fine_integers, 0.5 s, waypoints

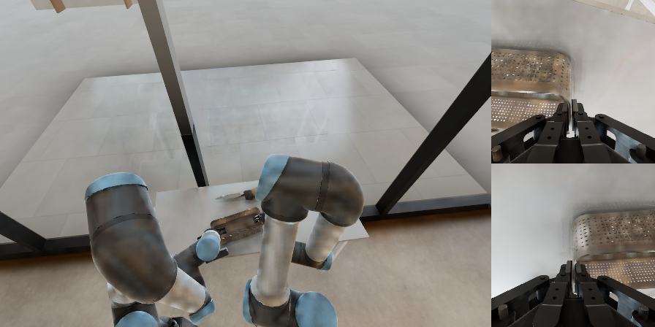R 437 -164 52, 54 21 -81, -24 97 10, 3. L 380 68 52, 58 6 -81, -24 97 -10, 3. Camera -82 -67 1021, 66 -4 -75, -10 -99 -3
43678,-16429,5233,-2695,25232,2171,300,37956,6813,5184,-3445,24962,-280,327

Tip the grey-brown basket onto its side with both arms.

43865,-16391,6578,-2753,26261,2038,0,38107,6950,6563,-3642,26018,-425,2
